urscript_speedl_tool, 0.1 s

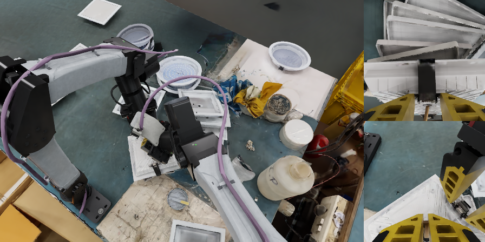R -97 557 216, -70 67 26, 36 1 93, 4. L -103 587 268, 22 87 -44, 96 -11 25, 24. Camera 689, 0 89 45, 100 0 0

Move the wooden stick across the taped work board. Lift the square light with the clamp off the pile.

speedl(in_tool([-0.039, 0.001, 0.019, 0.00, 0.00, 0.00]), a=5) # right
rq_move(255) # right
speedl(in_tool([0.000, 0.000, 0.000, 0.00, 0.00, 0.00]), a=5) # left
rq_move(255) # left
